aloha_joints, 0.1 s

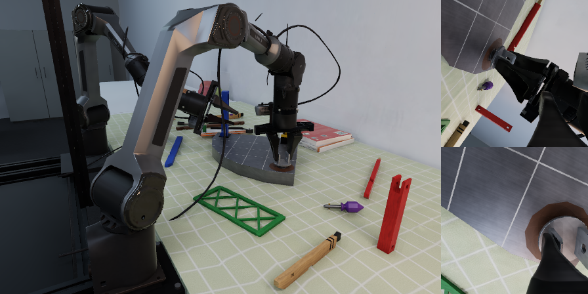R joints 21 118 -96 3 65 -54, 405 -131 66, 6 3 -100, 94 -34 5, 29. L joints -55 96 -44 -34 -34 -92, 316 -25 148, 79 -53 -32, 46 16 87, 23. Camera -46 -676 337, 42 84 -34, 89 -45 0
[-0.963, 1.677, -0.761, -0.592, -0.600, -1.611, 0.23, 0.371, 2.063, -1.670, 0.056, 1.141, -0.935, 0.29]

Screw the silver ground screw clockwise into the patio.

[-0.963, 1.677, -0.761, -0.592, -0.600, -1.611, 0.23, 0.367, 2.064, -1.669, 0.062, 1.142, -0.901, 0.26]
